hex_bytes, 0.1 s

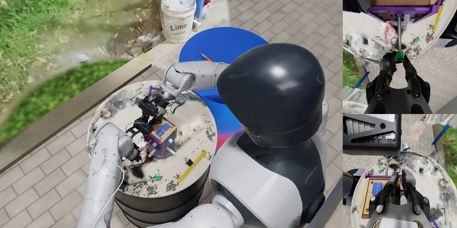R -107 1002 541, -57 50 -66, -76 -1 65, 8. L -133 1030 438, 17 96 21, 77 0 -64, 17. Camera 1192, 0 86 52, 100 0 0

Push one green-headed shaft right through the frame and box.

800800800800800800D1B800800800800800800FFF
